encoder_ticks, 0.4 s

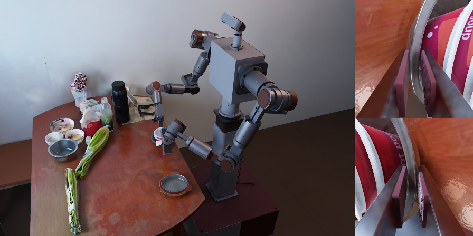R joints 106 -74 -94 -92 61 92 22, 376 -183 42, 12 70 -70, -11 -69 -71, 9. L joints -106 -98 137 -90 -41 77 -41, 401 -43 43, -12 -69 -71, -12 -70 70, 10. Camera 870 1474 1318, -28 -78 -56, -94 34 0
3255,1205,973,999,2739,3092,2297,9,839,933,3610,1022,1586,2927,1583,10

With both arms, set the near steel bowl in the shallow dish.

3274,1193,969,971,2731,3117,2337,0,830,945,3603,979,1578,2962,1559,0
